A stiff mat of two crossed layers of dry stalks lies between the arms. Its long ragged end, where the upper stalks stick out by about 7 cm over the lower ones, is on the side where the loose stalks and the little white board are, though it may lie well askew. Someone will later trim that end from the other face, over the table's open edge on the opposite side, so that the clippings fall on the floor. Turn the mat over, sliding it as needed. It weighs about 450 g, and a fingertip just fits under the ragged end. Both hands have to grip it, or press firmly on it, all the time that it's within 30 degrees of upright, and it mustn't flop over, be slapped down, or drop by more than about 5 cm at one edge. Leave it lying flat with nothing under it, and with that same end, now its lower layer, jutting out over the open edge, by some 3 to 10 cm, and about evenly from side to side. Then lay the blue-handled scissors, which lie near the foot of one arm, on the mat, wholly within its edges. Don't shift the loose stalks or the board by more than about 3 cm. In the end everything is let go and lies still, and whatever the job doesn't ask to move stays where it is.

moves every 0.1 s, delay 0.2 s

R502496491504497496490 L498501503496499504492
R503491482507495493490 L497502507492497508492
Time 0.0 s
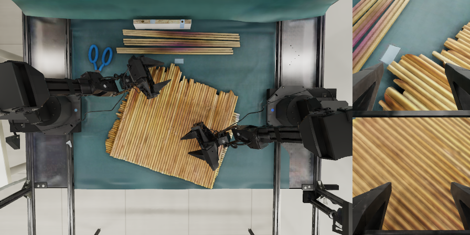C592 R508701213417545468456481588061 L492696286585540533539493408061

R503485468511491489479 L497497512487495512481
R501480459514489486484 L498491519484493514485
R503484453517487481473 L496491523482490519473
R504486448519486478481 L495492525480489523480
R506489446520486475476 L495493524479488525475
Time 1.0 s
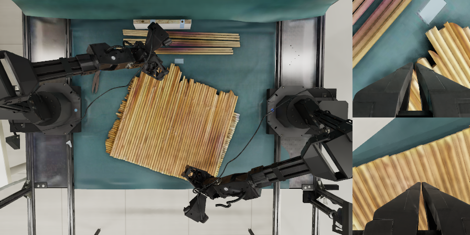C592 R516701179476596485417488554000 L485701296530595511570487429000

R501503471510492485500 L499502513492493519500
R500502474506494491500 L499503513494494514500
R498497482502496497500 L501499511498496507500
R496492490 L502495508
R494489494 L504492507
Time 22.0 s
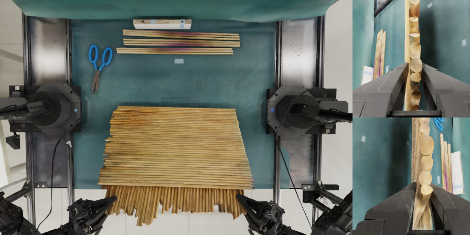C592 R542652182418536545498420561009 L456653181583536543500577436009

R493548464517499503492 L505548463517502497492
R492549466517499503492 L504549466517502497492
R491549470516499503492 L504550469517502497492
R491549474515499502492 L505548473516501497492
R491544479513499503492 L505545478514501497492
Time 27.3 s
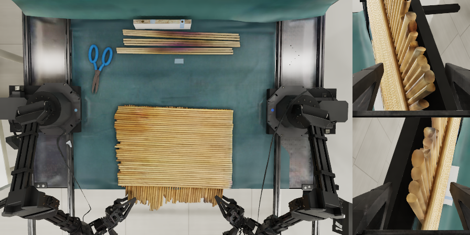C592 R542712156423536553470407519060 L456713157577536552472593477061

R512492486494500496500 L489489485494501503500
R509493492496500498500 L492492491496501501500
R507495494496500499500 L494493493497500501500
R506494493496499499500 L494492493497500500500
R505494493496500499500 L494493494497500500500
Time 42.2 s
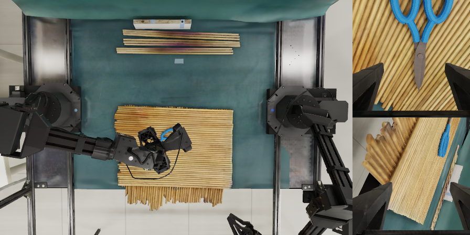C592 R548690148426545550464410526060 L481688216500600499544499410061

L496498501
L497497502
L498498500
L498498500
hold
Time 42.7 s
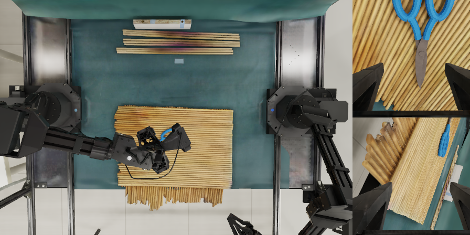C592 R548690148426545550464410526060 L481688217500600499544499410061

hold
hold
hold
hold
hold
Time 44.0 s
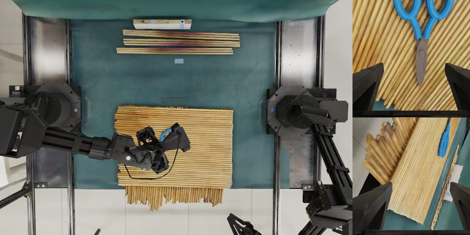C592 R548690148426545550464410526060 L480687217500600499544499410061

done
